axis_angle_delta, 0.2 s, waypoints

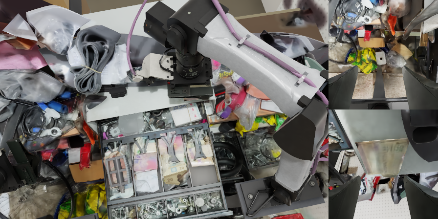R 279 -141 1331, 2 -3 -100, 98 -18 2, 65. L 174 310 1345, 74 -5 -67, -2 -100 5, 68. Camera 1 -9 1916, 37 -4 -93, -19 -98 -4

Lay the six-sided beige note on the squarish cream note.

right position: -2.2 2.6 1.7; rotation: 0.56 -0.68 0.48 3.0; gripper: 6.5
left position: 0.0 0.0 0.0; gripper: 6.9
